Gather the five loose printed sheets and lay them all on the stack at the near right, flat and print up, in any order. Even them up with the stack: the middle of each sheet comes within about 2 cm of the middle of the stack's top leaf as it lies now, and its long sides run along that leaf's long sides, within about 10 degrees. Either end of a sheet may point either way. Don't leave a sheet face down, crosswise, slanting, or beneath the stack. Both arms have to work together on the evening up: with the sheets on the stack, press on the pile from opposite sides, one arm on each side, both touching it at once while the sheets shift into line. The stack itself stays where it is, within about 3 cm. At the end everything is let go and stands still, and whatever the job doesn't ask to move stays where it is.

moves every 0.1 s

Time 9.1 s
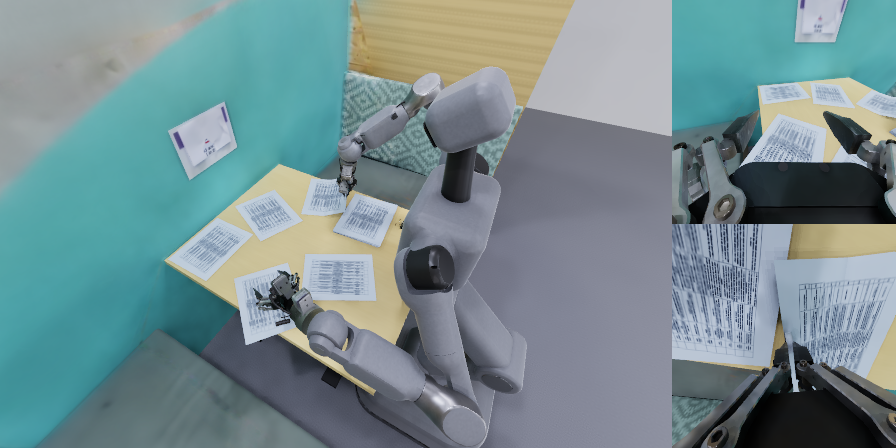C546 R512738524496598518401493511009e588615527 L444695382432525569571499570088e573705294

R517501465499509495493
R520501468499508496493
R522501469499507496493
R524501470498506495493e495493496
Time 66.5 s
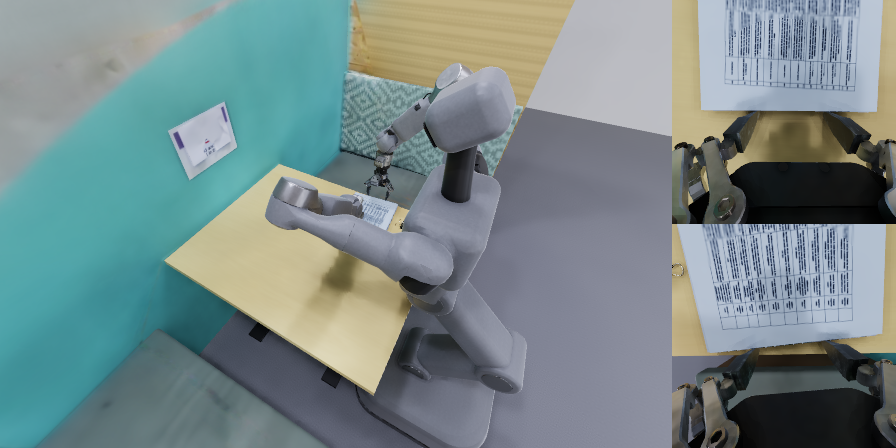C546 R551748530492598484409499542088e611604523 L523749467515592537591502458088e472622381

R502500503 L498499497
R503499507 L496499493
R507495515 L494495486
R508490520 L493491481
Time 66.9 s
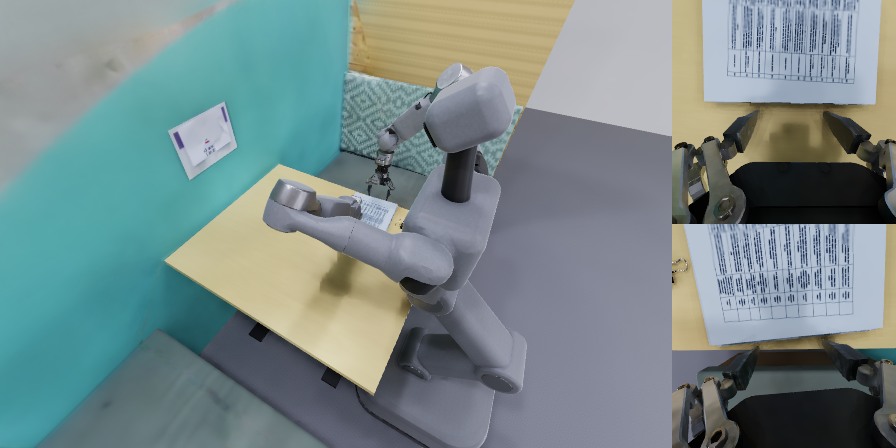C546 R553747533492598483409499542088e612603523 L521748464515591538591502459088e472620377

R508482523 L492483480
R508475523 L493476480
R506469522 L493471482
R505466520 L495468484
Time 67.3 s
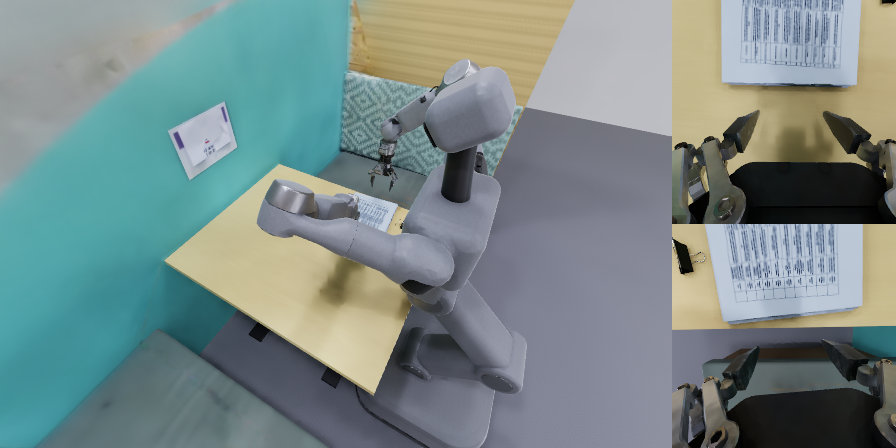C546 R556737539492598483409500542088e616599520 L518738457515592537591502459088e472612367

R504465517e517488489 L497467488e513465482
R503466515e517489489 L497467490e517462485
R500479510 L496481493
R499492506 L498494496
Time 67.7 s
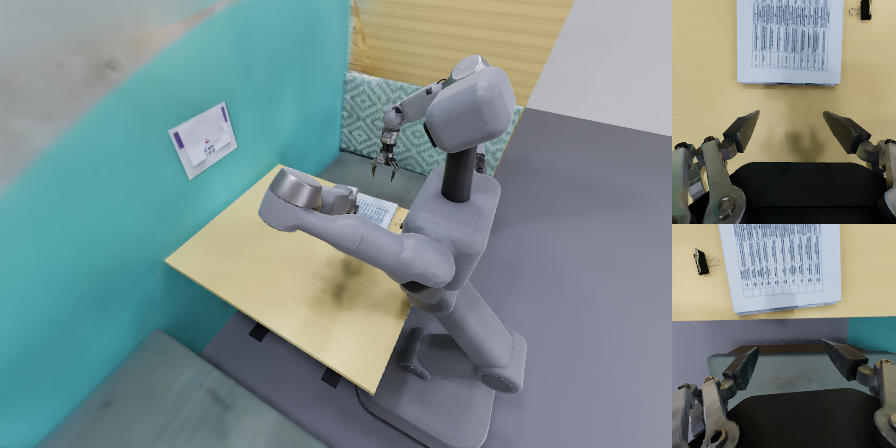C546 R557727543491598484409499542088e621596517 L517728454515591538591502458088e476602361

R501499502 L501501497
R501499502 L501500498
R500499502
hold
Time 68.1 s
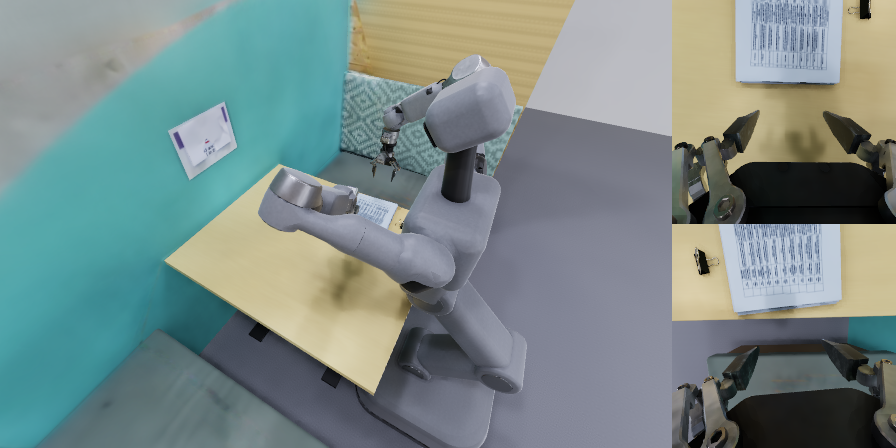C546 R557727544492598484409499542088e621596517 L517728454515591537591502458088e476601361

hold
hold
hold
hold
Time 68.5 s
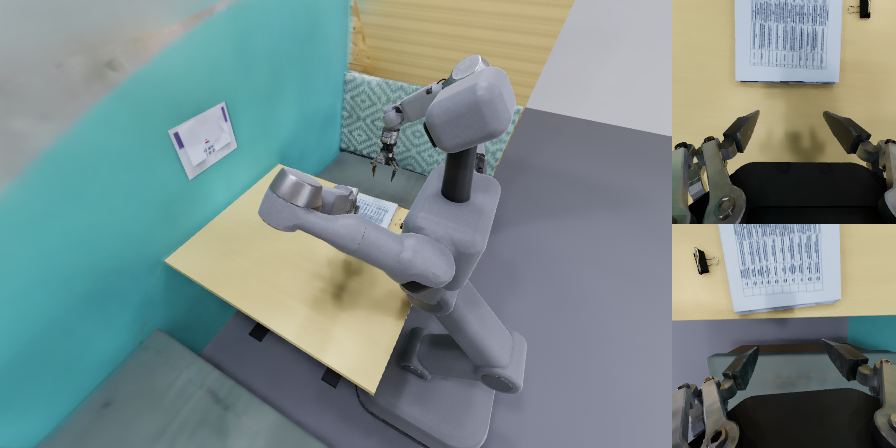C546 R557727544492598484409499542088e621596517 L517728453515592537591502458088e476601361

hold
hold
hold
hold
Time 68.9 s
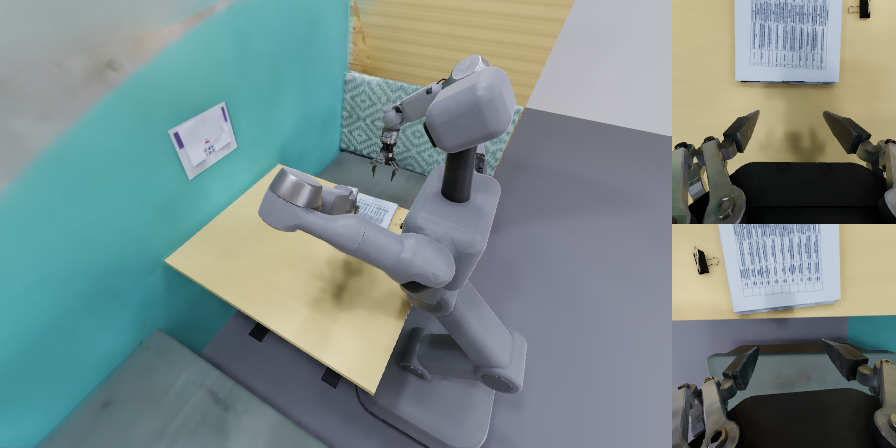C546 R557727544492598484409499542088e621596517 L517728453515592537591502458088e476601361

done
